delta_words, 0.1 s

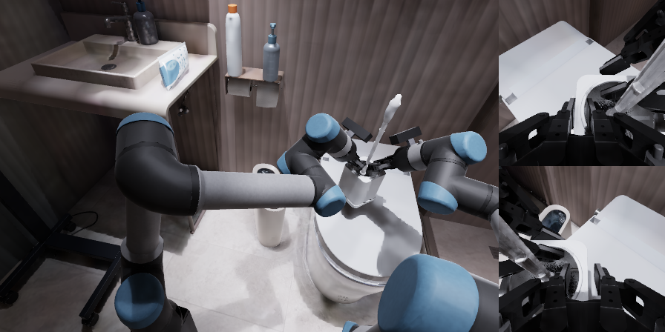R 409 589 656, -31 73 61, 89 0 46, 30. L 351 592 674, 60 72 36, 48 3 -87, 14. Camera 1234, 0 67 74, 100 0 0

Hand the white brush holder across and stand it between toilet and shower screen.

R left 1 down 3 away 2 close 30 L right 0 tipaway 0 close 14
